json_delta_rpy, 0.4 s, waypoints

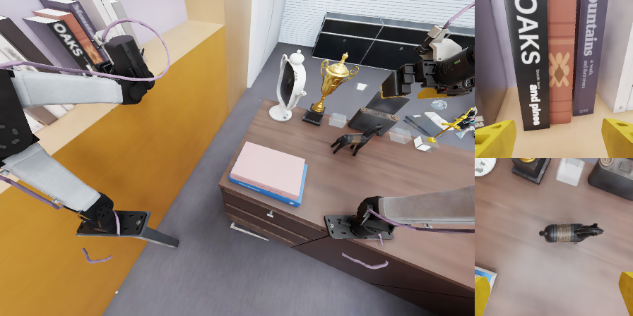R 275 -449 306, 49 -1 -87, -1 -100 1, 94. L 444 430 296, 54 84 0, 84 -54 1, 63. Camera -107 -6 545, 57 0 -82, 2 -100 1

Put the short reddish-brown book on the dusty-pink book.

{"right": {"position": {"x": 0.0, "y": 0.1, "z": 0.1}}, "left": {"position": {"x": 49.8, "y": 65.5, "z": -9.0}, "rotation": {"roll": 0.2, "pitch": 1.1, "yaw": 5.5}, "grip": 0.65}}
